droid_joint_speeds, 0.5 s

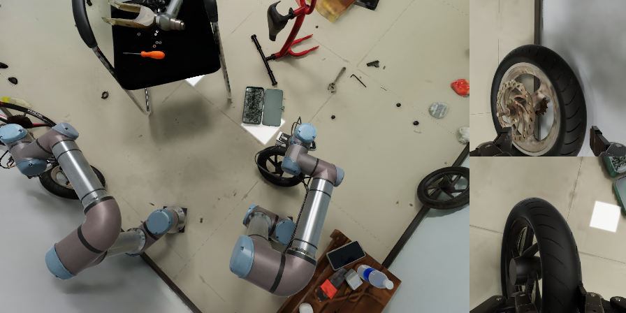R joints 70 -105 120 -102 -89 95, 381 -300 222, -4 2 -100, 91 -41 -5, 48. L joints 134 -86 90 -89 -67 -10, 194 823 325, -32 24 -91, -73 55 41, 88. Camera 109 -94 1334, 21 6 -98, 8 -100 -4

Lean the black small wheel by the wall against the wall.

[0.02, -0.25, 0.13, -0.05, -0.01, 0.02, 0.81, 0.00, 0.00, 0.00, 0.00, 0.00, 0.00, 0.00]
